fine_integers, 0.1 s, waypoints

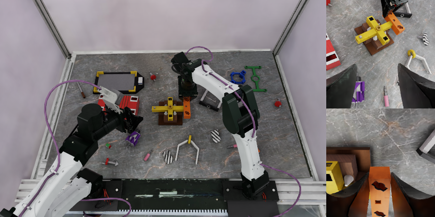R 402 -72 65, 29 1 -96, 0 -100 -1, 29. L 234 140 212, 72 -62 -32, -55 -79 28, 59. Camera -172 6 956, 50 3 -86, 1 -100 -3
40200,-7156,6503,-31003,14,-4572,2903,23434,14035,21193,21269,-4457,13710,5894

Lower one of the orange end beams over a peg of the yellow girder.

40344,-7080,5992,-31009,24,-4547,1539,23404,14002,21200,21230,-4488,13685,5972
